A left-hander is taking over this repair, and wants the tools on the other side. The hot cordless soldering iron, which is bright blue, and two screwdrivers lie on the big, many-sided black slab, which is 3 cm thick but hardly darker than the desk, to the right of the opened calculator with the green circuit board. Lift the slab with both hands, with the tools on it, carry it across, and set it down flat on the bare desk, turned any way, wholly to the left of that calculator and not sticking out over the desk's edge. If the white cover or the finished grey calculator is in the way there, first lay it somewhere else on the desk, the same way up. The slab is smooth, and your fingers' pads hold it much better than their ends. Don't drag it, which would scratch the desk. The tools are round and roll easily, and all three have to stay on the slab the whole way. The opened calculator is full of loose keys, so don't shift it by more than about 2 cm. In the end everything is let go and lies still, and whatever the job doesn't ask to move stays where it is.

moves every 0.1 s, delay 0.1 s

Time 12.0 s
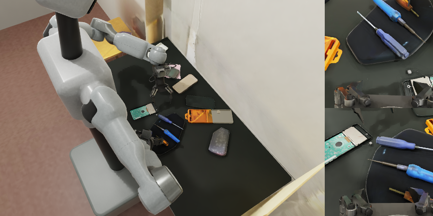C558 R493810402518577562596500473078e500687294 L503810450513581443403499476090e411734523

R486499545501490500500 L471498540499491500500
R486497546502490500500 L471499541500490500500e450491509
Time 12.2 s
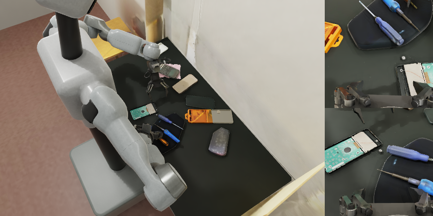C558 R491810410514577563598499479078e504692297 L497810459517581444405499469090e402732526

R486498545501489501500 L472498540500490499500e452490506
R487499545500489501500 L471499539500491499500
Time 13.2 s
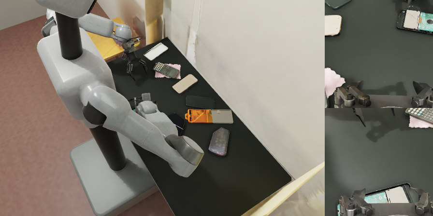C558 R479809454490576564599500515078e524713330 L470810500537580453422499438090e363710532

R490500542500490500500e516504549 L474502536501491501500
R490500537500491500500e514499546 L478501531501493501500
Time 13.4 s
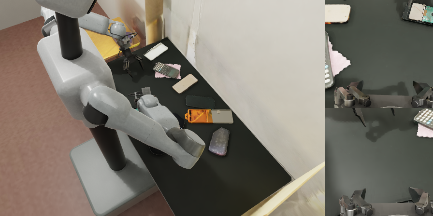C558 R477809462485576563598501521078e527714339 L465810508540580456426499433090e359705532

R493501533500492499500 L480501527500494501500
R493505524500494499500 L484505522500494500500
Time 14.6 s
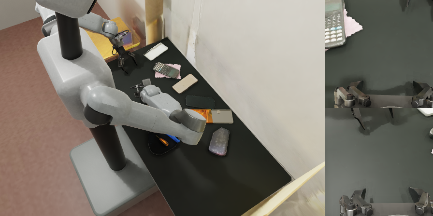C558 R474816476479576562595501531078e530715358 L457818520543581461433500426090e357702531

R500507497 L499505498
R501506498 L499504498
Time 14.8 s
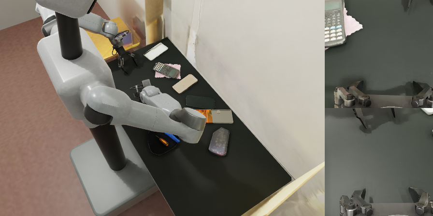C558 R474817476479576562595500531078e530715359 L457818520543581461433500426090e357703531

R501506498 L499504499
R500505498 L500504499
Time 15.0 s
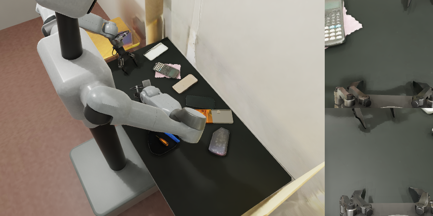C558 R475817476479576562595500531078e530715359 L457819520543581461433500426090e357703531

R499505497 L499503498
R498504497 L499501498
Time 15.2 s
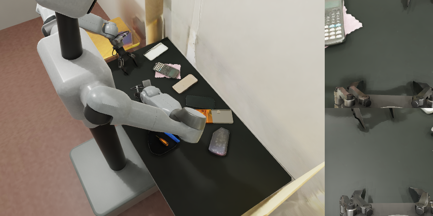C558 R475817476480576562595500531078e530715360 L457819520543581461433500426090e357703531

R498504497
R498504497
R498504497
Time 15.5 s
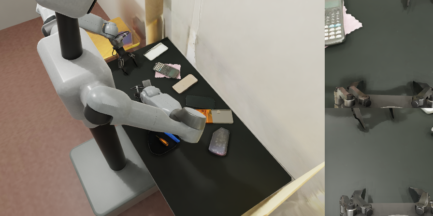C558 R475818476480576562595500531078e530715360 L457820520543581461433500426090e357704531

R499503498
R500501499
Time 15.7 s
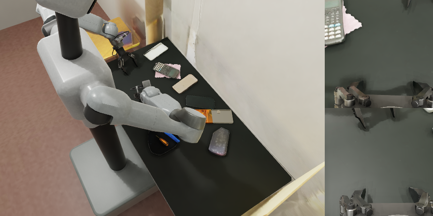C558 R475818475479576562595500531078e530715360 L457820520543581460433500426090e357704531

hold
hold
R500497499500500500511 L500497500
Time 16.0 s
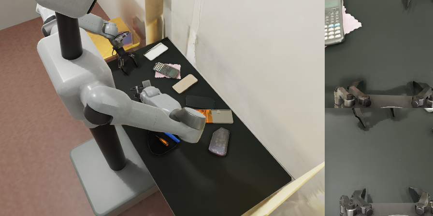C558 R475818475479576561595500531078e530715360 L457820519543581460433500426090e357703531

R500494499500500500511 L500493500
R500482500500500500508 L500483500
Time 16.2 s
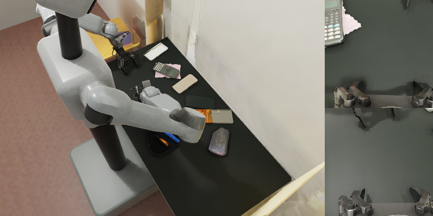C558 R474818475479576561595501532087e531714359 L457819519543581460433499426090e357702531

R502473501 L501474501
R502467503 L502470501
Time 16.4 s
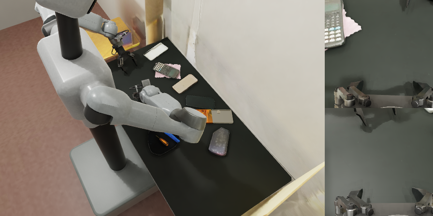C558 R474813475479577561595501532089e531713358 L456814519543581460433499426090e356699532

R502467502 L502469500
R502469501e508477499 L503471499
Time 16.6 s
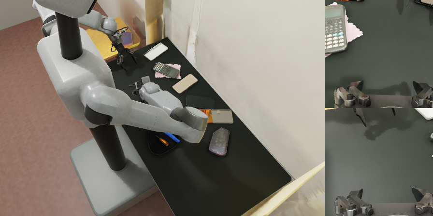C558 R474807475479577561595501532089e532710358 L457808519543581460433499426090e355695532

R503471499e508475500 L503473499500501499500
R505482491501501499500 L508483492501504499500
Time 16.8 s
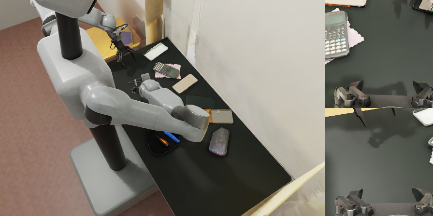C558 R474802475479576561595501532089e533706357 L457803519543581460433499426090e354692532

R506491484500502499500 L514492487502507499500
R509499470499504500500 L525497474502512499500
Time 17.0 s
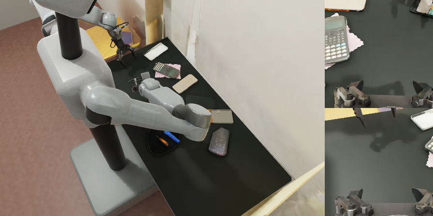C558 R475800472480576561595501530089e534703354 L459802516541582459429500430090e355693533

R512498461499506500500 L532497468503515499500
R514500449499508500500e494482453 L541495459503518498500
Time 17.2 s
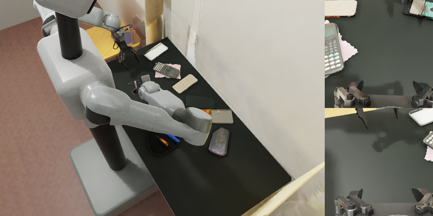C558 R477800465482577562596500527089e533702347 L464802510536583457422502438090e359701533

R514499444499509500500e490480447 L544496455503521498500e536558495
R516500440498509499500 L546497451503522497500e546558493
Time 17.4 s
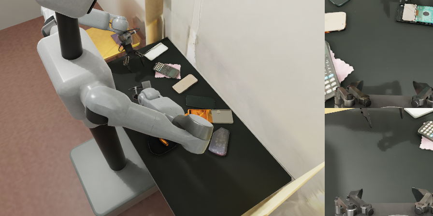C558 R479800454486577562598501522089e531698337 L471802500529584454413503451090e366712532

R517500441498509500500 L547496453504521497500
R516500440498510500500 L545497456504521498500
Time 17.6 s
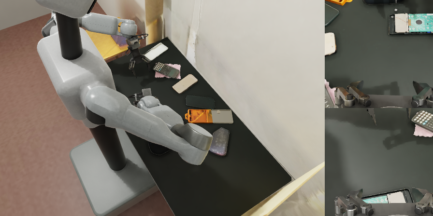C558 R481800443489577562599500517089e527695326 L480802490523585452406507466090e376722530

R517499440499510500500 L545498454504522499500
R515499439499510501500 L544499455505522499500
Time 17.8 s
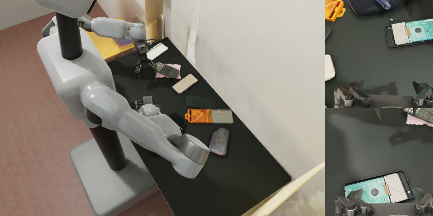C558 R483800431493578563599500512089e519691313 L488802481516586452402508482090e389729528

R518500439498511500500 L544498454504522499500
R518500440498511500500 L543500455504522499500
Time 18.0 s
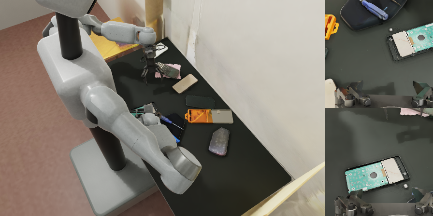C558 R486800419496578562600500506089e509686301 L497801470509587452400509499090e404733525

R518499440498511500500 L544501456505521499500e576495486
R519499439498512500500 L543501456505521499500e577487483
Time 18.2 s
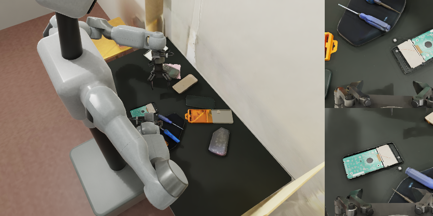C558 R489800408499579561600501500089e495682290 L505801460502589454402510515090e419733522

R519499440499512500500 L543500458505522499500
R518501440498511499500 L541501460505521500500
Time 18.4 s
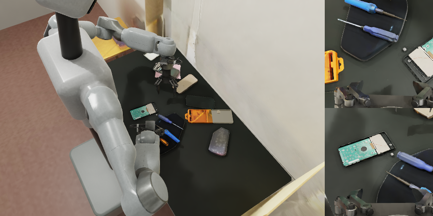C558 R491799397503579561600501494089e481677283 L513801451496590457406511531090e434731516

R518502440497511499500 L540501462505519500500
R514501451498509500500 L533502470505515500500e555475470
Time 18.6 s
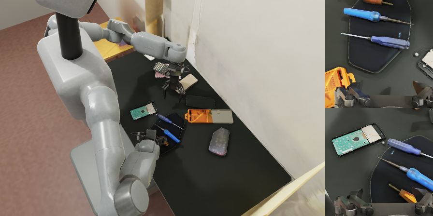C558 R494799386507580560599501488089e469673280 L521801442490591461412510546090e447728509

R512502458498507500500 L527502476504512500500e545472475
R508502472499504499500 L519503491504508500500
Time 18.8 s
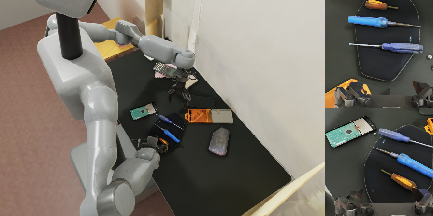C558 R496800379510580559599501483089e462669279 L526801436487592464417509554090e456724503

R505502482499503499500 L512502494502504500500
R502506492 L505505500e510485499
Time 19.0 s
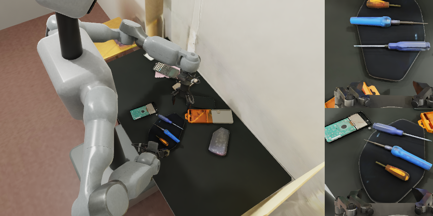C558 R497800375511580558598500481089e459668279 L529802434486593465418509557090e460721500

R501510497e512502501 L502506501e508483504
R500512499e517504502 L502507505
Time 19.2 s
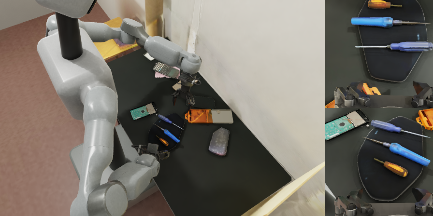C558 R498802374512580558598499480089e460668279 L529803433485593465419509558090e461719500

R498512500 L501508503
R499511500 L501506501
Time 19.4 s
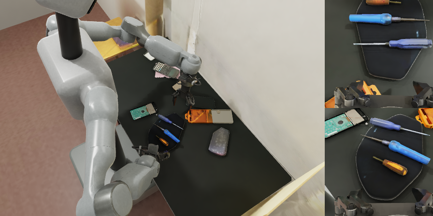C558 R497804374512581558598499481089e463669279 L529804434486593466419508557090e462718500

R500508501 L500505500e505488502
R501503501 L501503500e506487502
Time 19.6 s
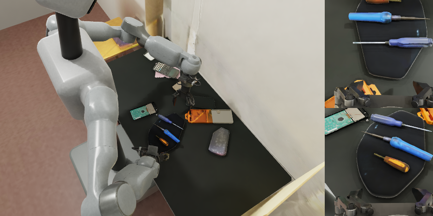C558 R497806374512581558598500481089e465670279 L529805433485592465418509557090e463717500

L502500504
L502499502
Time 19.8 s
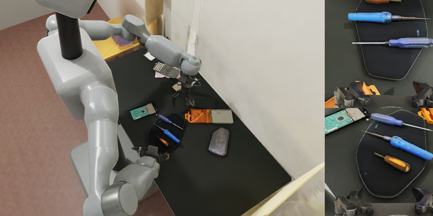C558 R497806374511581558598500481089e466670279 L529806434485593466419508558090e463715501

hold
hold
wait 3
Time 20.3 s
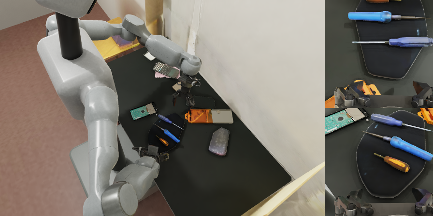C558 R497806374512581558598500481089e466670279 L529805434485593466419508557090e463715501

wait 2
Re514494504
Re527489508
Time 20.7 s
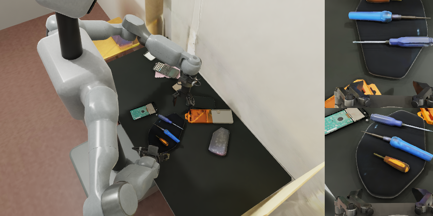C558 R498806374513580559598499480089e468669280 L529805434485593466418508557090e463715501

R495502499
R493503499
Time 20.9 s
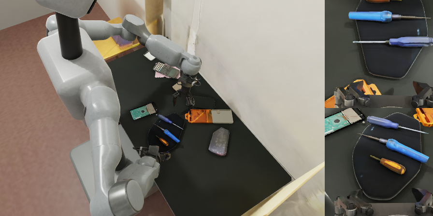C558 R498806374513580558598499480089e471668281 L529805434485593466418508557090e463715501

R497501500
hold
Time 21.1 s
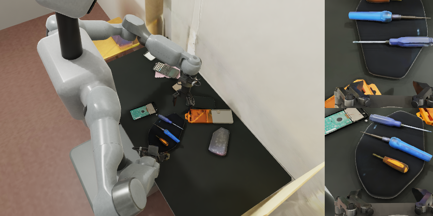C558 R498806374512580558598499480089e472667281 L529805434485593466418508557090e463715501

hold
R498501499
hold
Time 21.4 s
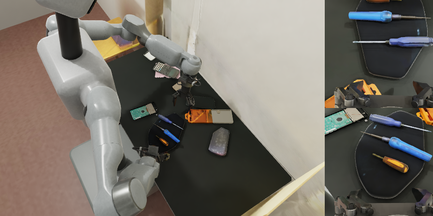C558 R497806374512580558598500480089e472667281 L529805434485593466418508557090e463715501

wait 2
R500504501 L499504499
R500507501 L499507498
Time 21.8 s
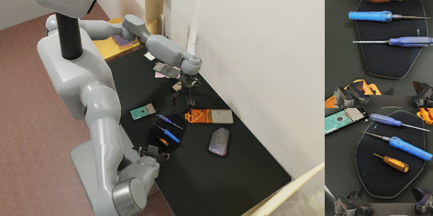C558 R497807374512580558598500480089e473668281 L529805434486593466418508557090e463715500

R500514503 L497515496
R500519505 L496520495
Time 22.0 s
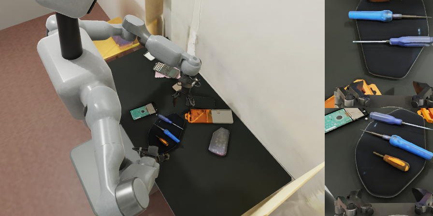C558 R497809374512581558598500480089e476669282 L529808433486593466418509557090e463716500

R499521506 L495523494e502503493
R499521506500500501500 L496523494500501500500e503503493
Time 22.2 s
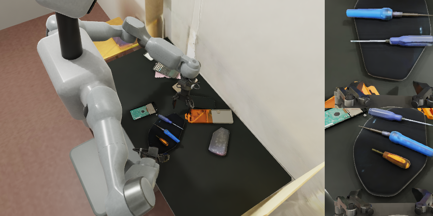C558 R497813375512581558598499480089e481672283 L528812432486593465418509557090e464717498

R500521506 L496521496
R500520506 L496520496
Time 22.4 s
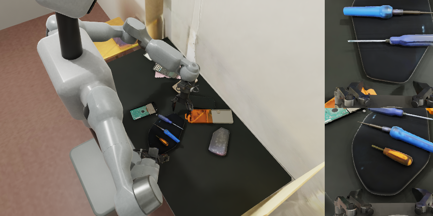C558 R498817375512581558598500479089e486675285 L528816431486593466419509558090e464718497

R499512506 L495514496
R499506506 L496507497
